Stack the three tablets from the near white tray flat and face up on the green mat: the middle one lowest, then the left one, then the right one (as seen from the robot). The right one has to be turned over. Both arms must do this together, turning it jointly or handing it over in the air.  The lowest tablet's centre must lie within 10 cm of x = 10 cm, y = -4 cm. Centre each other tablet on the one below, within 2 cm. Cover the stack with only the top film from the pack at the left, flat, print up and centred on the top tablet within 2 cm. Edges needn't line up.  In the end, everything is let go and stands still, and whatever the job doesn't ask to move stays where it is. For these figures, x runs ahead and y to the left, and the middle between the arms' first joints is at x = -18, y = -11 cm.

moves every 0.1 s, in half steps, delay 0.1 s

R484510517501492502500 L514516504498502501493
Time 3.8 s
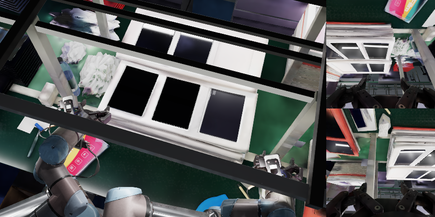C562 R604762348528554580405503531088 L446763399526554580405499531088

R468520532502486506500 L530534510498504501493
R434540565501472510492 L559568518494506500479
R406554590500462515492 L585600527492508500479
R379564613495456518486 L607626531490510501465
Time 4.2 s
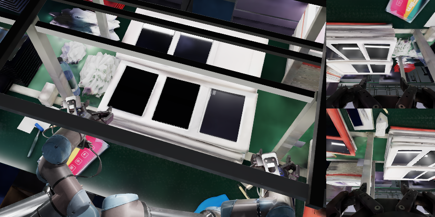C562 R601764352522554581403501526088 L449766400527555579405500532083

R360570627491454519486 L620644533490512501469
R346568637482458518483 L630654531490512501460
R339566641476464517488 L634660529490512503467
R336562644468474512484 L633664526491512505460
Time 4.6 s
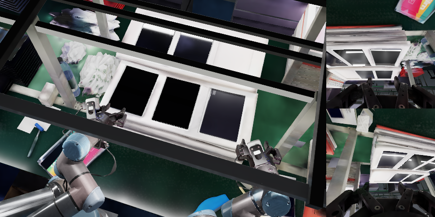C562 R585772366502558582400494507075 L463782404530558576407501536054

R335556647464480506487 L632668524491510505467
R336552650463490501484 L619668521491510505462
R334548653463498494488 L606668521493508506470
R334548651464506485485 L577644519495506504474
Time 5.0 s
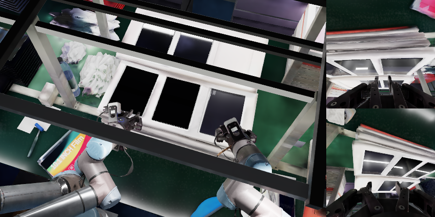C562 R566779383492569572401490499063 L479802407532561572409501541022

R332546652467512480488 L553622516497504503483
R331546650471518473485 L528586511499502502490
R331546648474524468489 L514558506
R333548647477528463485 L507536502
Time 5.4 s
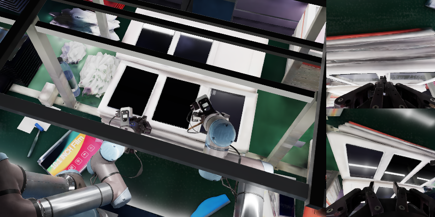C562 R547785401500580561400497504051 L487817409533563570409500542001

R332550645479530458488 L502524501
R332552645483530457486 L500516500
R332552645487530456489 L500512500
R340552643489526464486 L500508500
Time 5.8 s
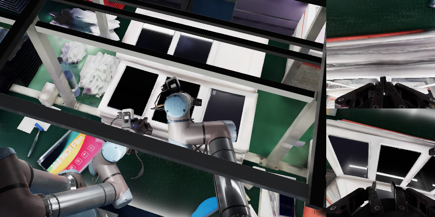C562 R528791419520583551402514516039 L488820410533563570409500542001

R346550643489522470489 L500508500
R358552642488520481486 L500508500
R369554643485516492489 L499506498
R379558648483514505486 L498506499
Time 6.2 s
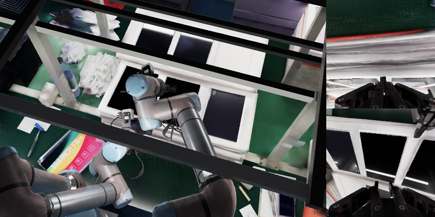C562 R509797436536582544407527524028 L488821410533563571409500542001

R386562652480514516489 L498506499
R391568661480512531486 L498506499
R391574668481512543489 L498506499
R402578664486510550485 L498506499
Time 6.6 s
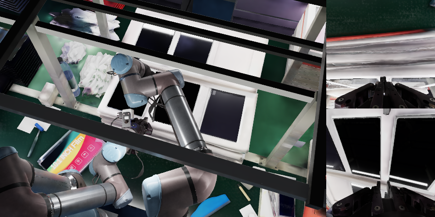C562 R495803455533587536407524527017 L488821410533563571409500542001

R413580659489508553488 L498506499
R438578631492506544487 L498506499
R462572605495504533490 L498506499
R480554568497502520493 L498506499
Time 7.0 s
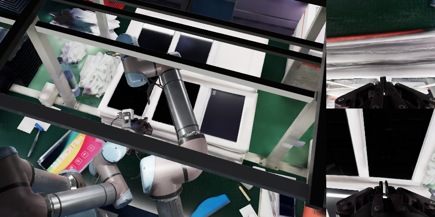C562 R484812474516594530405506530006 L488821410533562571409500542001

R492536542499500511500 L499506498
R496522522500500506500 L499506498
R499512511 L499506498
R499506504 L498506499
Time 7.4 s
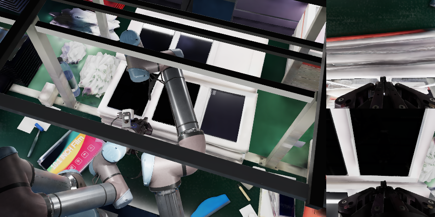C562 R482817480510595530405501530000 L488821410533562571409500542001

R501504504 L498506499
L498506499
L498506499
L499506498
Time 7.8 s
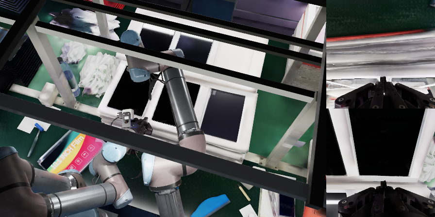C562 R482818481509595530405500530000 L488821410533562571409500542001

L499506498
L499506498
L498506499
R499514502 L498506499
R498530507 L498506499
R499542511 L498506499
R501550512 L499506498
R501548512 L499506498
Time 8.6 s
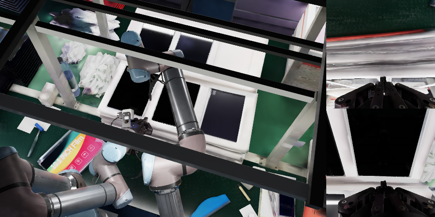C562 R482821482509595530405500530000 L488821410533562571409500542001

R504546513 L499506498
R503540512 L498506499
R503534510 L498506499
R502528506 L498506499
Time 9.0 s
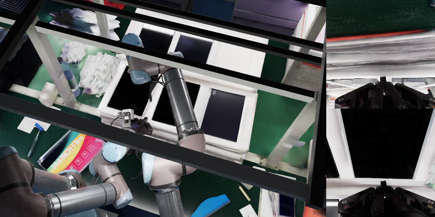C562 R483826483509595530405500530000 L488821410533562571409500542001

R501522502 L498506499
R499516496 L498506499
R497510490 L499506498
R494504481496500501500 L499506498
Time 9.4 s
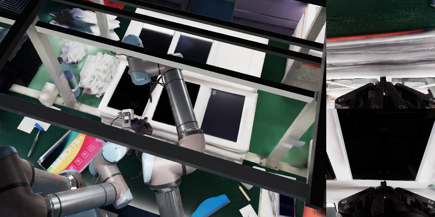C562 R483829484509595530405500530000 L488821410533562571409500542001

R492502471 L499506498
R486500460492500502500 L499506498
R484498453490500503500 L499506498
R479498444488500503500 L498504499
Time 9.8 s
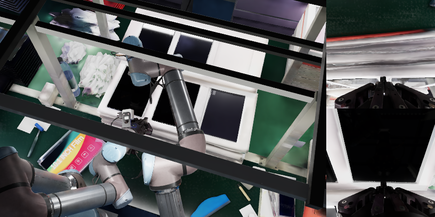C562 R483829481509595529405500531001 L488821410533562571409500542001

R478498438487500504500 L498504499
R476496434487500504500 L498504499
R473496431487500504500 L498504501
R476496432487500504500 L500504500
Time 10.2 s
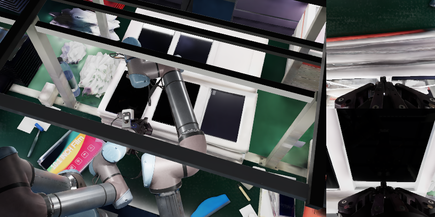C562 R481828475508597524405500531001 L488821410533563571409500542001

R476496434487500504500 L500504500
R478496440488500503500 L500504500
R480496445488500503500 L500504500
R484496459492500502500 L500504500
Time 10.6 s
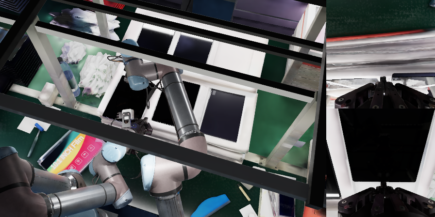C562 R478828468506598519405500531001 L488821410533563571409500542001

R488498472 L499504498
R492498481 L499504498
R495498489 L499504498
R496500493 L499504498
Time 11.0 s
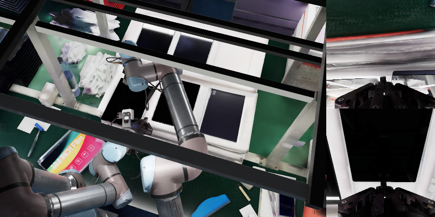C562 R477828464506598517405500531001 L488821410533563571409500542001

R496500495 L500504500
R496500495 L500504500
R496500495 L500504500
R503476497 L500504500
R511454501 L499504498
R550442500498498501500 L499504498
R588434503498498499500 L499504498
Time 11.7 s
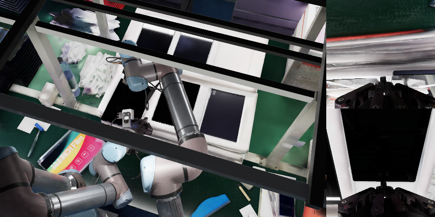C562 R477826464506599516405500531001 L488821410533563571409500542001

R637444499 L499504498
R674452497 L499504498
R702464493 L498504499
R716470491 L498504499
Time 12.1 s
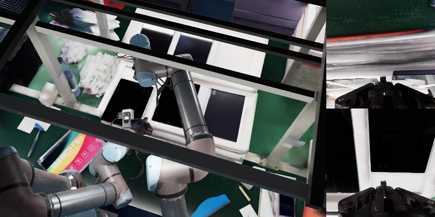C562 R492820464506599515405501530001 L488821410533563571409500542001

R718476490 L498504501
R716482491 L498506501
R677494500502500501500 L500506500
R641504511 L500504500
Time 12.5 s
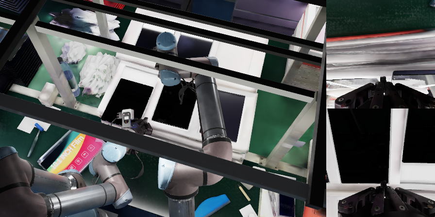C562 R517817464506599515405501530001 L488821410533563571409500542001

R591508511 L499504498
R553506509 L499504498
R529502506 L499504498
R513500502 L499504498
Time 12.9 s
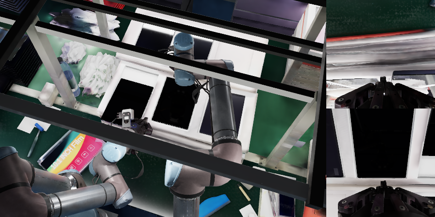C562 R531818465506599516405501530001 L488821410533563571409500542001

R506498500 L499504498
L499504498
L499504498
L498504501
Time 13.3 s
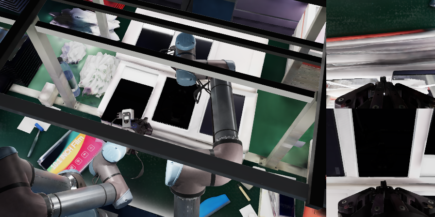C562 R532818465505599516405500530001 L488821410533563571409500542001

L498506501
L498506501
L500504500
L499504498
L499504498
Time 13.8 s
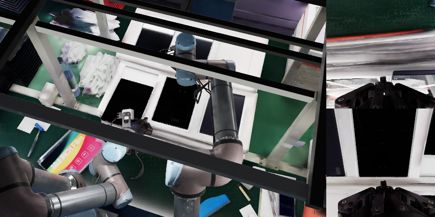C562 R532818465505599516405500530001 L488821410533563571409500542001

L499504498
R499516504 L499504498
R500530508500498500500 L499504498
R501542510 L499504498
R501552512 L500504500
R501550512 L498504501
R503548510 L498504501
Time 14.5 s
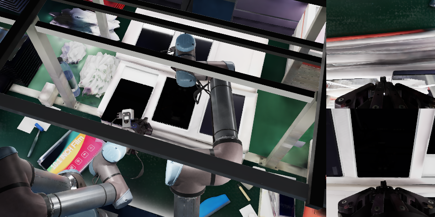C562 R532821466505598517404500529001 L488821410533563571409500542001

R503542510 L500504500
R502538508 L499504498
R504530505 L499504498
R503524503 L499504498
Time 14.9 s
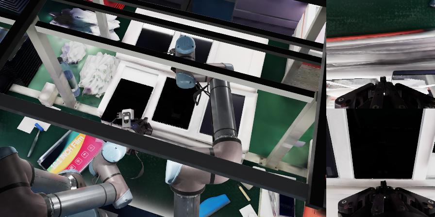C562 R532826467505598517404500529001 L488821410533563571409500543001

R501518496 L500504500
R499514490 L498504501
R494510481498500501500 L498504501
R492504473496500501500 L500504500
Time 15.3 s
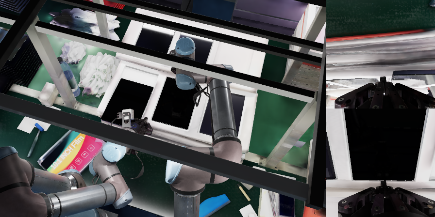C562 R532828467505599516404500529001 L488821410533563571409500542001

R489500464494500502500 L499504498
R485500455490500503500 L499504498
R482500447488500503500 L499504498
R481500441487500504500 L499504498
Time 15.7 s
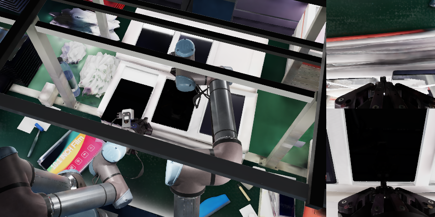C562 R531828463505599515404500529001 L488821410533563571409500542001

R479500437487500504500 L500504500
R478500433487500504500 L500504500
R479500435487500504500 L498504501
R481500437487500504500 L498504501
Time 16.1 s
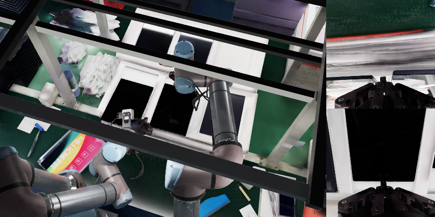C562 R529828456503599510404500529001 L488821410533563571409500542001

R483502441488500503500 L498504501
R484502446488500503500 L499504498
R500500500500500500500
R500500500
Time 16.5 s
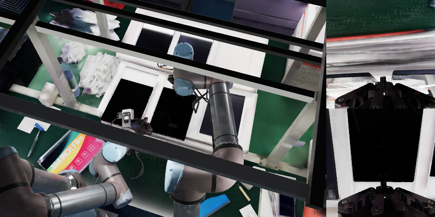C562 R528827451502600506404500529001 L488821410533563571409500542001

R502500508
R503498510
R502500508 L499504498
R504500505 L498504501
